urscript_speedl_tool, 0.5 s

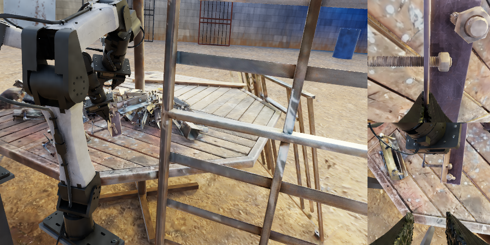R -221 237 789, -32 84 43, 91 15 39, 31. L -262 412 926, 28 95 16, 92 -31 23, 3. Camera 519, 2 40 92, 100 -6 0

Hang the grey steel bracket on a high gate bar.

speedl(in_tool([0.000, 0.000, 0.000, 0.00, 0.00, 0.00]), a=5) # right
rq_move(172) # right
speedl(in_tool([-0.072, -0.081, -0.146, -0.65, 0.34, 0.53]), a=5) # left
rq_move(255) # left
